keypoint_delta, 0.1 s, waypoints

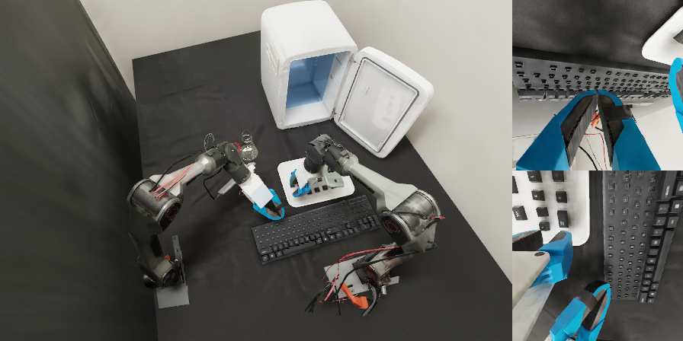R 127 896 418, -4 100 5, 23 6 -97, 29. L 63 885 311, 53 76 -38, 74 -19 65, 0. Camera 955, -1 88 48, 100 2 0

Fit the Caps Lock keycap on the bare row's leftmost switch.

R512518502508504490507499490 L500501501500498498500498498
